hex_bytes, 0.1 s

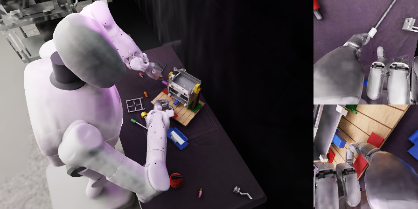R 80 1000 654, 79 40 46, 49 4 -87, 0, tips -41 -91 187, -41 -95 188, -27 -77 96, -7 -80 91, 11 -88 81. L -3 1010 927, 26 73 63, 93 0 -37, 28, tips -48 77 193, -48 114 194, -27 77 97, -6 80 92, 12 87 83. Camera 1063, -1 83 56, 100 1 0

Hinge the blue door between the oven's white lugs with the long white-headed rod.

800800800800800800FFF8008008008008008008008008008008008008008008007E7800892800800800B40800800800800800800800800800800800800800800800
